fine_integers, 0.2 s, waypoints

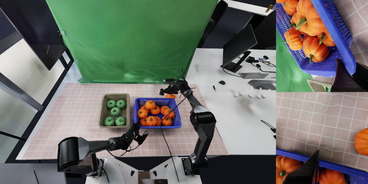R 495 -202 132, 37 20 -90, 22 -97 -13, 97. L 225 43 92, 66 -28 -70, -52 50 -69, 18. Camera -68 57 852, 62 -3 -78, -1 -100 3
49494,-20250,13193,-28965,-2829,-5983,9715,22524,4283,9224,-10965,22481,-8003,1840

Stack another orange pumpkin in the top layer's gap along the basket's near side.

50384,-23114,11495,-29592,-2007,-5058,9802,22507,4286,9207,-10969,22500,-7991,1343
